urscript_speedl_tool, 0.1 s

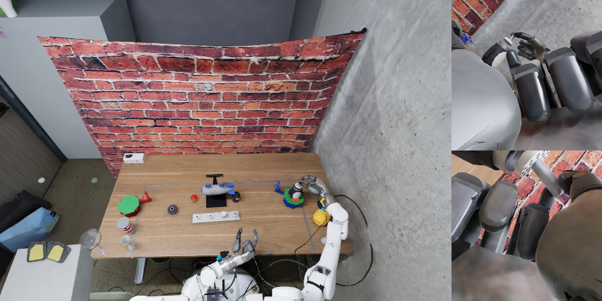R 421 1111 721, -85 39 37, -49 -28 -82, 9, tips -59 -153 225, -58 -171 225, -30 -140 134, -6 -137 140, 10 -146 127. L 102 1161 455, 9 -35 93, 97 -20 -17, 58, tips -66 137 220, -66 207 220, -28 153 120, -7 157 116, 12 162 110. Camera 1339, -1 76 65, 100 1 0

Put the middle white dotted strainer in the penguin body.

speedl(in_tool([0.000, 0.000, 0.000, 0.00, 0.00, 0.00]), a=5) # right
rq_move(255) # right
set_thumb([0.000, 0.000, 0.000]) # right
set_index([0.000, 0.000, 0.000]) # right
set_middle([0.000, 0.000, 0.000]) # right
set_ring([0.000, 0.000, 0.000]) # right
set_little([0.000, 0.000, 0.000]) # right
speedl(in_tool([-0.092, -0.025, 0.021, 0.13, -0.30, 0.02]), a=5) # left
rq_move(93) # left
set_thumb([0.000, 0.000, 0.000]) # left
set_index([0.000, 0.000, 0.000]) # left
set_middle([0.000, 0.000, 0.000]) # left
set_ring([0.000, 0.000, 0.000]) # left
set_little([0.000, 0.000, 0.000]) # left
